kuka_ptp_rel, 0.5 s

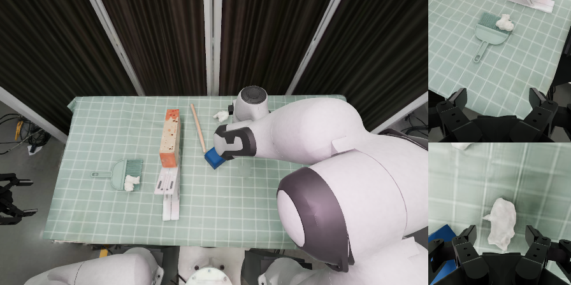R joints 21 20 -1 -136 2 156 -38, 475 -83 44, 0 0 -100, 19 -98 0, 68. L joints 15 -11 55 -146 -16 118 95, 195 555 179, 23 -44 -87, -89 -46 0, 85. Camera 110 1 915, 38 2 -93, 6 -100 1

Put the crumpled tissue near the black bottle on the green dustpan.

R: PTP_REL {A1 0.11, A2 2.29, A3 0.03, A4 0.71, A5 -0.86, A6 1.34, A7 -0.33}
R: GRIP(68.6)
L: GRIP(84.7)
